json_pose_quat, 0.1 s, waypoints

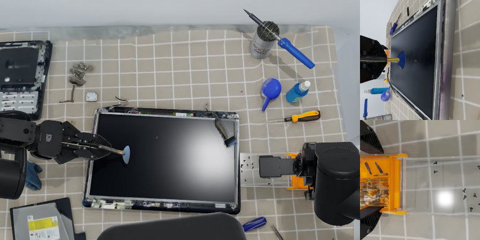R 249 -334 4, -1 -14 -99, 100 -4 0, 87. L 305 150 119, -8 -82 -57, 100 -8 -2, 8. Camera 135 -14 1109, 23 -1 -97, -3 -100 0
{"right": {"position": [0.249, -0.334, 0.004], "rotation": [0.049, 0.719, 0.691, -0.052], "gripper": 0.087}, "left": {"position": [0.305, 0.150, 0.119], "rotation": [0.307, 0.647, 0.604, -0.349], "gripper": 0.008}}

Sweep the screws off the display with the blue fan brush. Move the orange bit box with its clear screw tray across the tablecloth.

{"right": {"rotation": [0.050, 0.719, 0.692, -0.051], "gripper": 0.065}, "left": {"position": [0.311, 0.190, 0.114], "rotation": [0.300, 0.655, 0.597, -0.352], "gripper": 0.000}}
